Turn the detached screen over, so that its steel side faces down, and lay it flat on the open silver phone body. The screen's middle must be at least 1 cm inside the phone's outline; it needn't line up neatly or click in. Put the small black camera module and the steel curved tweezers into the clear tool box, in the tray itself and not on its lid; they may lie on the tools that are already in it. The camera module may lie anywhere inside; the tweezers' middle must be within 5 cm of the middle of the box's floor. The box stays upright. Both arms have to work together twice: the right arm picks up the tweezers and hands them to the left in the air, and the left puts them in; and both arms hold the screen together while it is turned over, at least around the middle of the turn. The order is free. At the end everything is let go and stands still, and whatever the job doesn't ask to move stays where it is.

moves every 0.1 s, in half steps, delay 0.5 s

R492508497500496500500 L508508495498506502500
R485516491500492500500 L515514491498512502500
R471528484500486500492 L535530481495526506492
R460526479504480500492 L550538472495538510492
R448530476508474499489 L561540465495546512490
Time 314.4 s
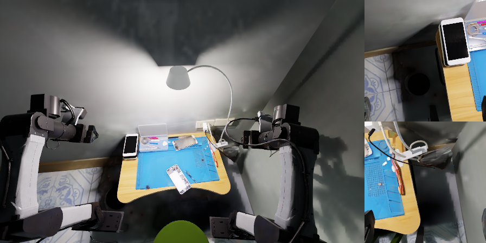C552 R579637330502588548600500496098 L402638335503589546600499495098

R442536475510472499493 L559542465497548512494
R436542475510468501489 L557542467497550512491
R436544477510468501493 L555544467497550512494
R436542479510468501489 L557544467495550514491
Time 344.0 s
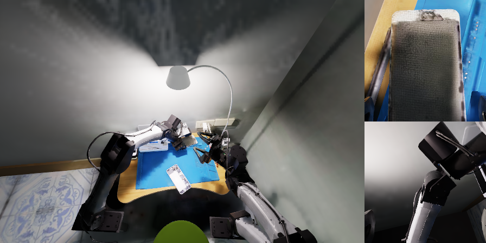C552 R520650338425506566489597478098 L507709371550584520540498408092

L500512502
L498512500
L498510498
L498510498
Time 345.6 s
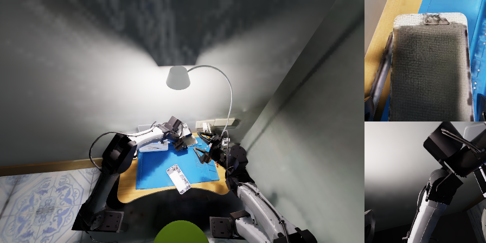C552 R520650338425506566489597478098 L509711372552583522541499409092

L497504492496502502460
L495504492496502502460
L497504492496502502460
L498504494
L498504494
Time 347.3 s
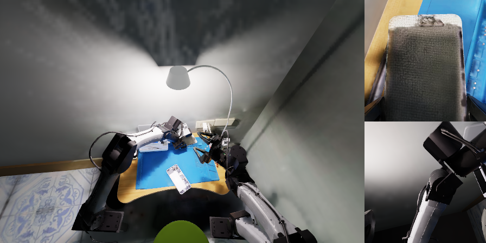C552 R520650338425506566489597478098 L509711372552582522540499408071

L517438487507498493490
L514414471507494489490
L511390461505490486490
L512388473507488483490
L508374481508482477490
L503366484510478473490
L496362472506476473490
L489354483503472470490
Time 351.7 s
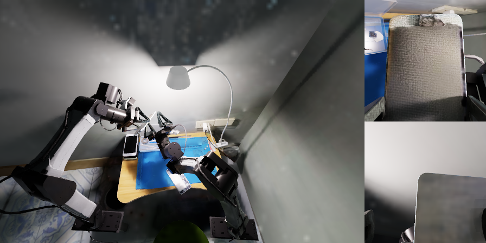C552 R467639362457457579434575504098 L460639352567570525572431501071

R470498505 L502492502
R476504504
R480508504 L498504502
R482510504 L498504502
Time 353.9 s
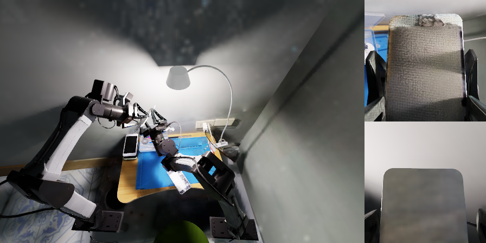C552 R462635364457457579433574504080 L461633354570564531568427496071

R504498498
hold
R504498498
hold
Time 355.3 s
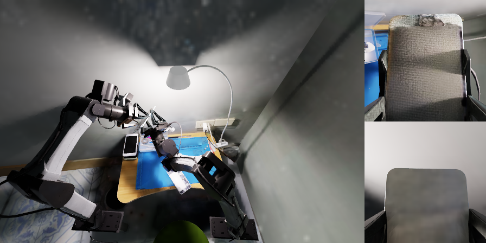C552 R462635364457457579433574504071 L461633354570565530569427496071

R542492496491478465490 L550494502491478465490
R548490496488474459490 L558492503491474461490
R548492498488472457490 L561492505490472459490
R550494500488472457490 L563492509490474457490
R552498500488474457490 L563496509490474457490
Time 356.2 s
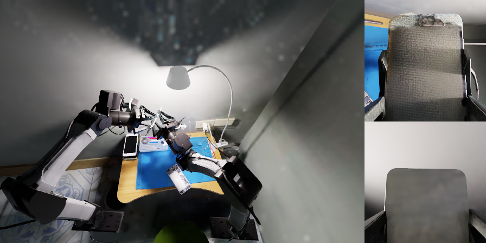C552 R473636362440477576454588490071 L473634351581548534548413510071

R552492494496474452490 L563494505498472454490
R552488494498474452490 L563492505500472454490
R553488489500474452490 L563494505502472454490
R555494491500474452490 L567498506504474453490
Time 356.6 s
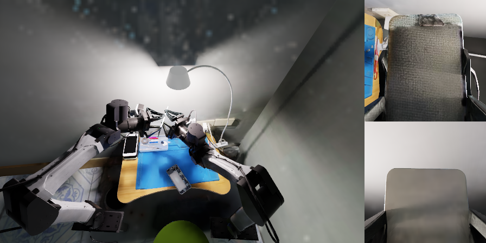C552 R483637361428496569476595481071 L483634351585532542526405520071

R557500491498476452490 L569504506504474451490
R557502489500476452490 L567506504504474451490
R555504487500476452490 L564508503504474453490
R555506489500476452490 L562510503504472453490
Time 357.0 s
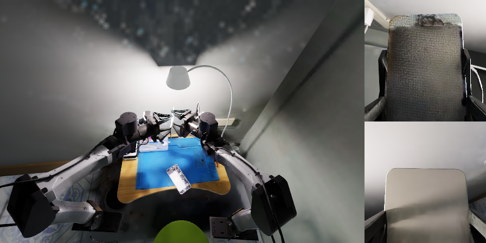C552 R493636360421515559501597477071 L493634350584513552500403524071

R553512491500476452490 L559516505504472453490
R553514489500476452490 L561518505504472455490
R557512489502476454490 L563514505506472455490
R557508487504476453490 L562512503508472457490
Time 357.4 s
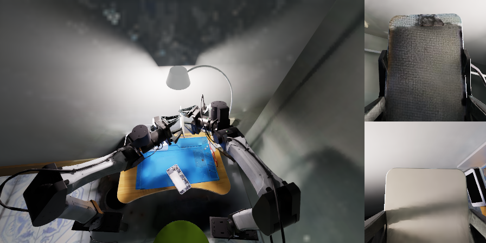C552 R504635360420533551527594481071 L505632350579492561474405520071

R545510486501480462490 L550514502507476465490
R531510485499482470490 L536514503504478474490
R513510487496488482490 L518516504501484486522
R503510492493492491490 L509514507499488494522
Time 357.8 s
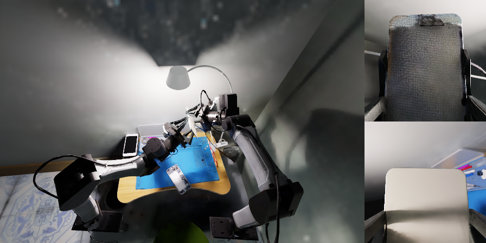C552 R514635359426551544551585489071 L516632349566471569450414512071

R498510496494496497490 L503516510498492500520
R496504504 L501512508
R495500508 L503510508
R495500510 L504510506
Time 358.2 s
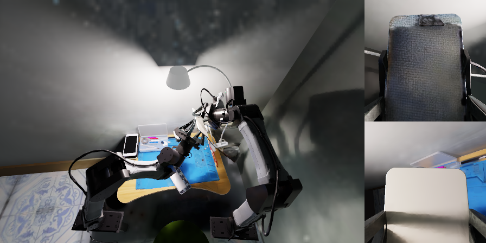C552 R522634358433562540567574498071 L524632348553456573433425503071

R497498510 L484522501501500508500
R497498508 L462534497504500518500
R498498504 L435538491507502530500
L415520487511504535500
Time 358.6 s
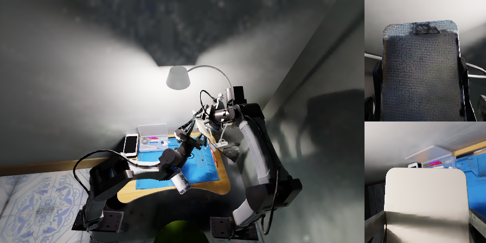C552 R523636356434565537569572498071 L524633349550456574433426501092

L424480484514506525500
L428464482516510527500
L430478480515512535500
L446500482509510533500
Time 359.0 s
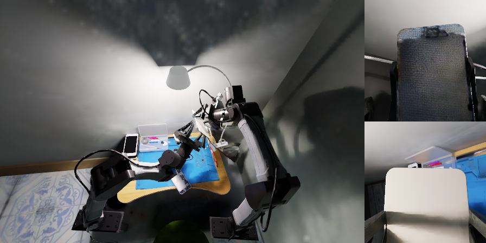C552 R522636357433565536569572498071 L523640349552460575438422502092

R495512490502498496490 L441504487509510537500
R490524479505494492490 L440510483510512543500
R492526479505494492490 L452516482505510538500
R491538467511492485490 L450508484507508536500
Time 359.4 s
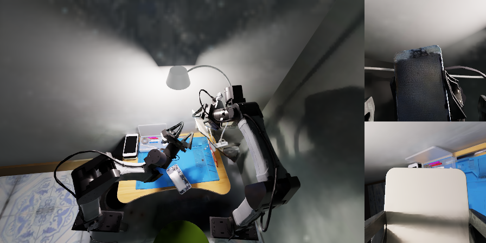C552 R522636357433565536569572498071 L509640348558464573449414497092

R488538459520490480490 L456514482505510536500
R483548447524488476490 L448526482503510540500
R481548447528486474490 L439522485503508540500
R486550457530486473490 L440520483503510540500
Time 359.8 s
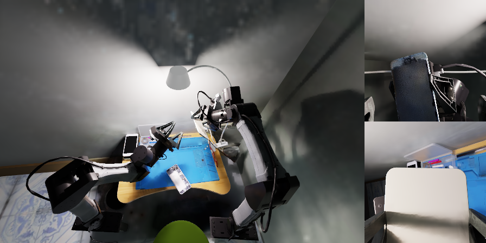C552 R520639356433567534570571499071 L498639348564470571464407493092

R489554461530488473490 L444526481503512540500
R496536480524494480490 L464532481501510532500
R496536480524494480490 L466536481499510532500
R494538476528492480490 L460538481499510534500
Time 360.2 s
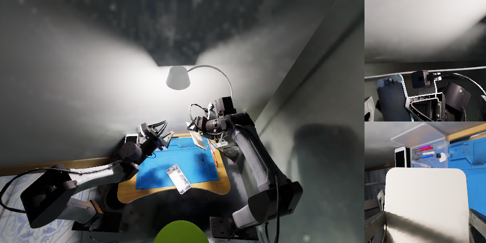C552 R516648347437572530576564507071 L489637348569477569478403489092

R489554461528488476490 L442530481501510538500
R494538472523492482490 L456522482500508528500
R494534480525494482490 L462526477501510530500
R492540481526494480490 L460532479499510532500
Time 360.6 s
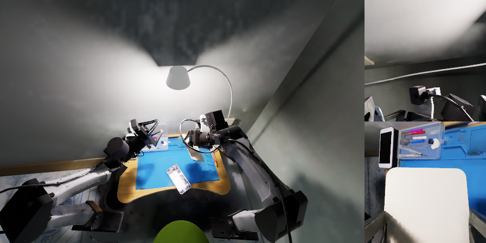C552 R513657339443576531582554519071 L480636347572484567492401485092

R489556465526492476490 L444526481501510536500
R494538474521494482490 L458514481502508526500
R495540488523496482490 L462508477504510526500
R490546497527494482490 L458506477505512530500
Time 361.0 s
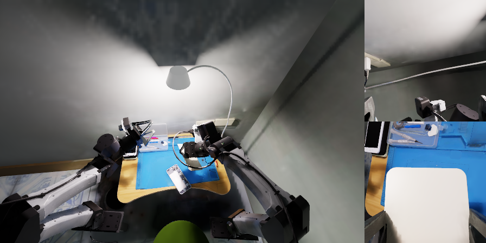C552 R510665332448579532585544530071 L471637347574492566505402483092

R485560491528492478490 L446502480507510532500
R477570492526490476490 L440496479509510533500
R474572506528490476490 L446502475507512534500
R475578514528492474490 L445508473505514536500
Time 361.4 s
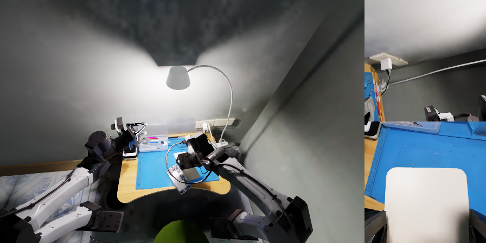C552 R506674325454582533586533540071 L463641346575503566519403482092

R481584516524494478490 L451510472505514532500
R487576517523498484490 L461508471504514528500
R496566518519500488490 L471508470502514524500
R498554518517500493490 L480506472502512518500
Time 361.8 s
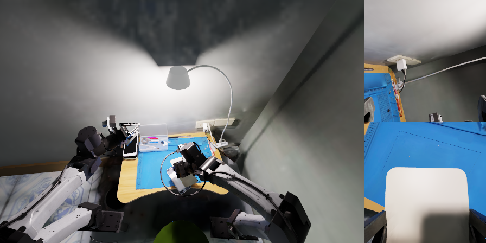C552 R502683320459584537585519550071 L453640347575512565533408479092

R500534518516502495490 L488504475501510512500
R503528516514504497490 L492504479501508508500
R505526512512504499490 L494500482501506506500
R511530509508504499490 L495494484502506504500
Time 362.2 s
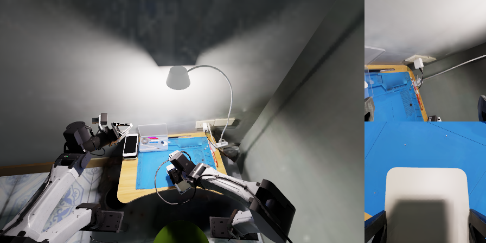C552 R498697320467586540582506556071 L444641346573522564546415476092

R513532507506504498490 L495492486502504504500
R513528507506504498490 L497494486
R513526507506504498490 L497494488
R514526505506504498490 L497494488500504502500
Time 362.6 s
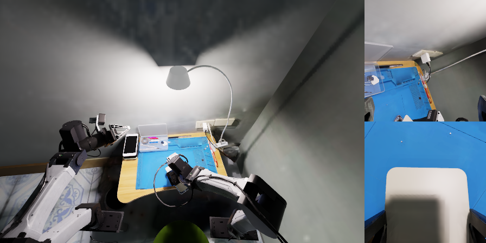C552 R496702321468584543582502558071 L441642345574526562551418474092

R514528505506504498490 L495492488
R514522505504506498490 L497492490
R514514505504506498490 L499496490
R514508505504506498490 L503496490
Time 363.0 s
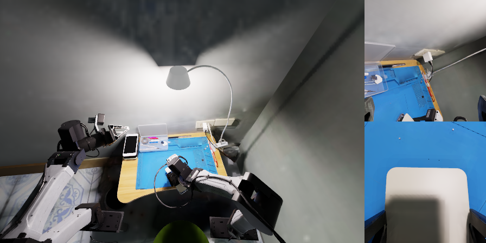C552 R495706321467584544581502558071 L440642344573528562553420473092

R514508505504506498490 L501496490
R516508505504506496490 L501496490
R516508505504506496490 L501494492
R514508503504504496490 L501494492
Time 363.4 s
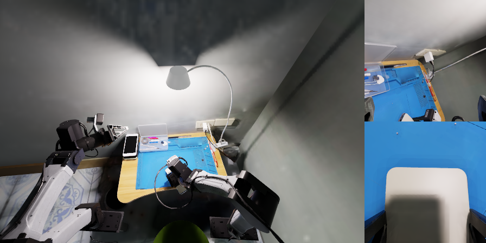C552 R495709321467584544581502558071 L440641344573528562554421472092

R512506501 L501494494
R506504501 L500494496
L500494498
hold
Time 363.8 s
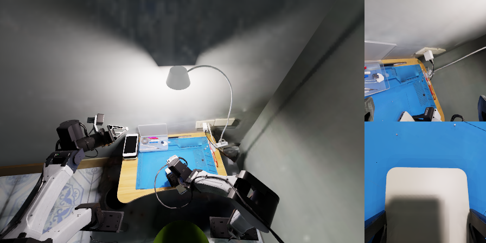C552 R496709321467583545582501558071 L440642344574529561554420473092

hold
hold
hold
R500500500500500500514
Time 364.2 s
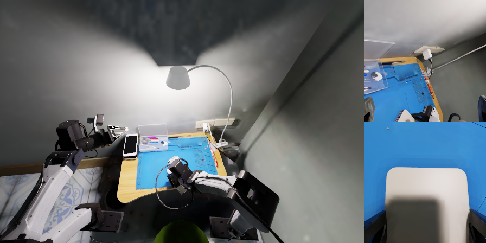C552 R497710322469583546582499557071 L440641343574528561553420472092

R500500500500500500514
R500500500500500500513
hold
hold
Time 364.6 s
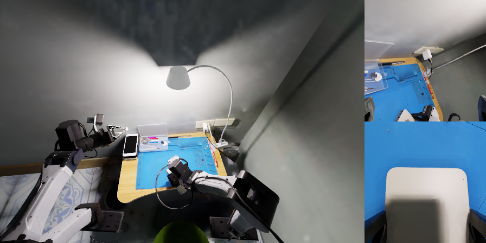C552 R497710322469583546582499557071 L440641343574528561553420472092

hold
R502486500502500504500
R500470500505500508500
R500440500511500515500
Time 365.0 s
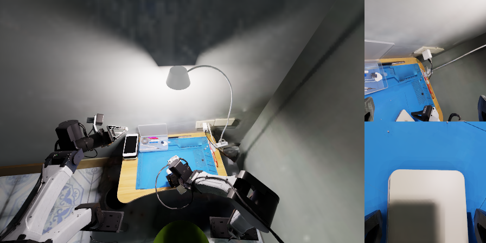C552 R497709322469583547582499557084 L440641343574528561553420472092

R498410502516500523500
R521398506514506521500
R547400508509512515500
R573428506498518504500
R587452503490522495500
R590468498483522491500
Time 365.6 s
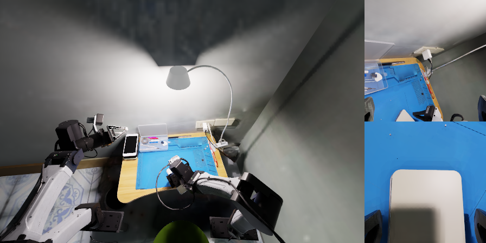C552 R497706322466581549582500557084 L440641343574528561553420472092

R564478497485514493500
R560466499488514495500
R560458499488514497500
R573448504488518497500
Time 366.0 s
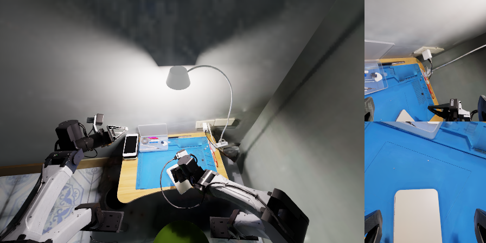C552 R503690324462573557586504551084 L440641343574528561553420472092

R554456499490512499500
R554460495490512497500
R560462493488512495500
R570456496488514495500
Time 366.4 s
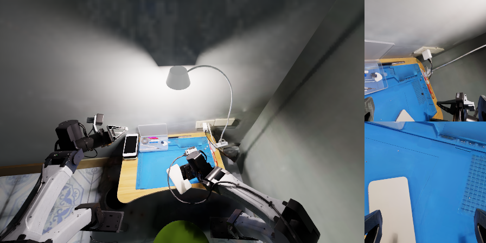C552 R516688325473578556591502541084 L440641343574528561553420472092

R556456497492510497500
R545462492492506497500
R537470491492504499500
R536468493492504499500
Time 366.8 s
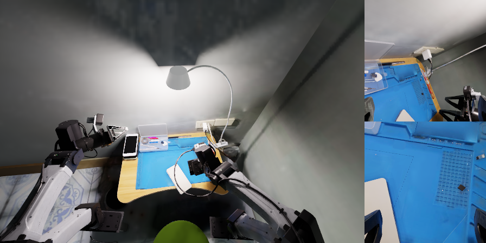C552 R526682327480581555595502531084 L440641343574528561553420472092

R532468495494504501500
R522468494496500500500
R517472493496500500500
R513474493
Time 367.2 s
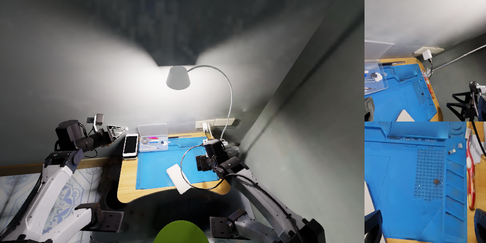C552 R536678329488584553598501522084 L440641343574528561553420472092

R512474495498500502500
R512474495
R512474495498500502500
R508476495
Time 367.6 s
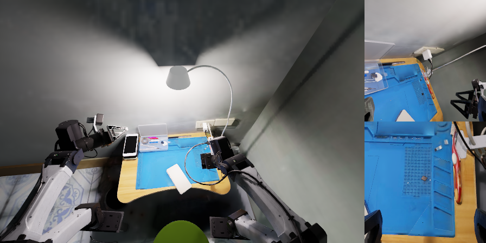C552 R541675329491585551599500517084 L440641343574528561553420472092

R502478496
R498480496
R496482496
R496480496
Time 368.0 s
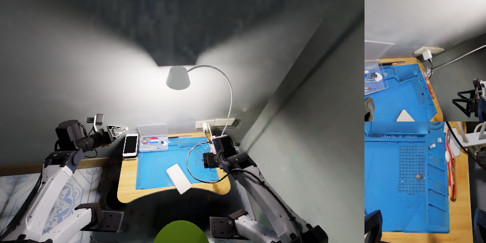C552 R544674329493586550599499515084 L440641343574528561553420472092

R496484498
R498490496
R500496496
hold
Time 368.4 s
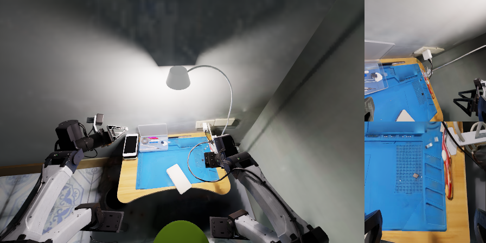C552 R545674329494587549599499514084 L440641343574528561553420472092

hold
hold
hold
hold
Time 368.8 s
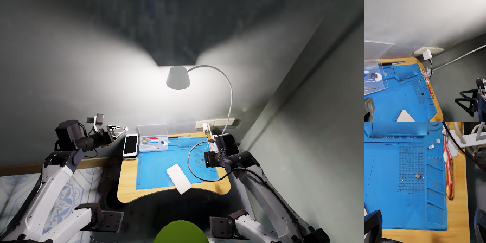C552 R544672329492587549599500516084 L440641343574528561553420472092

hold
hold
hold
hold
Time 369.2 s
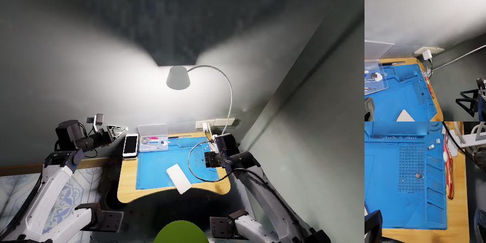C552 R545671328492586550599500516084 L440641343574528561553420472092

hold
hold
hold
hold
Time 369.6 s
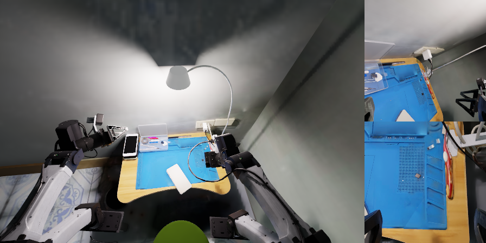C552 R545671328492586550599500516084 L440641343574528561553420472092

hold
hold
hold
hold
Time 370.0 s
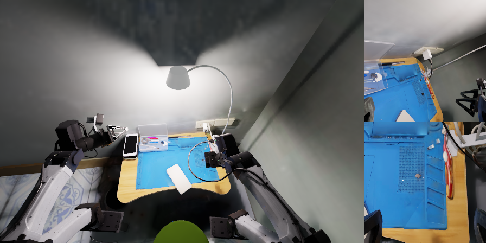C552 R545671328492586550599500516084 L440641343574528561553420472092

done
